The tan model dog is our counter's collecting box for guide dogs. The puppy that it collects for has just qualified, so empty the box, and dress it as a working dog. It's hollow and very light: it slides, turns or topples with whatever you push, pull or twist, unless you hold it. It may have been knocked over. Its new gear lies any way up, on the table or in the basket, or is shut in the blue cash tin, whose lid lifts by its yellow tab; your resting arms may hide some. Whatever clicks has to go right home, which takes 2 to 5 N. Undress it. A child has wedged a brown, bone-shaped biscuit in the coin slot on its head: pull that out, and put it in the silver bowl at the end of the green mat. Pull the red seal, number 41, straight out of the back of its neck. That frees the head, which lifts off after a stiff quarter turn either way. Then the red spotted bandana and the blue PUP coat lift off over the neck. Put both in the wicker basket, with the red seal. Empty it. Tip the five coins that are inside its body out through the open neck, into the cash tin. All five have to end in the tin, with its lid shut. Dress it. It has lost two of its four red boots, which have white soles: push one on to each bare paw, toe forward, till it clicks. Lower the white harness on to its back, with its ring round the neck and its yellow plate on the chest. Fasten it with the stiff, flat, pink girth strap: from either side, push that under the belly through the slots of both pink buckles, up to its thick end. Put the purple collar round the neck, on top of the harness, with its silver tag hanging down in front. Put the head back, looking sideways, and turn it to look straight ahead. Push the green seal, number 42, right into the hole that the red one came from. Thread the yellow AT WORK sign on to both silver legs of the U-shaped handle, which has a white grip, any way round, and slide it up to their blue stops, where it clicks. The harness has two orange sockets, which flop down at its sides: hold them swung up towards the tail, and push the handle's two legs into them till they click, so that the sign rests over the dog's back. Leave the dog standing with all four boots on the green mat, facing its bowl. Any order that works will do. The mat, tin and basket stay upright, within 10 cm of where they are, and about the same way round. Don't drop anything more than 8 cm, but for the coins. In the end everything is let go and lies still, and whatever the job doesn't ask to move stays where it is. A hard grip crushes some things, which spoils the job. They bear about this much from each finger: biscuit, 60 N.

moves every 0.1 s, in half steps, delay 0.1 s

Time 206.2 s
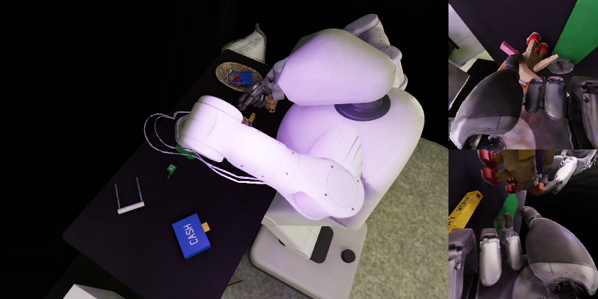C560 R521735438447532421525418450020e629666469 L496731404524597503487500599055e495622334

L527530502500518500490e492532507
L514516501500508500490e492520495
L503504501
hold
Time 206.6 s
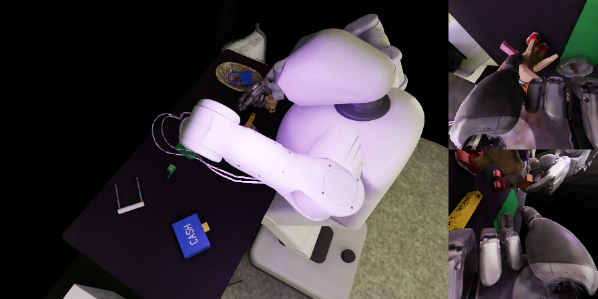C560 R521735438447532421525418450020e629666469 L500735404525597501495500600055e494627336

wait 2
L498508501499502498490
L497518499
L502518499
L502512499502502499490
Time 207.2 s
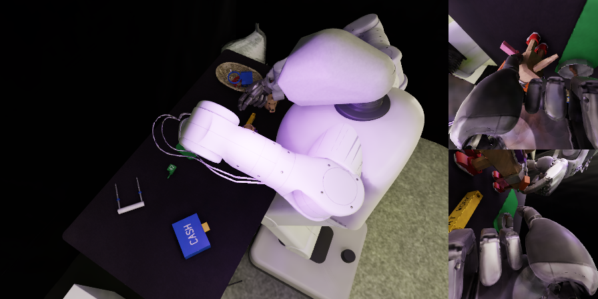C560 R521735438447532421525418450020e629666469 L500738404525597500495501600055e494629336

L500506500e492512491
Le494508490
hold
hold
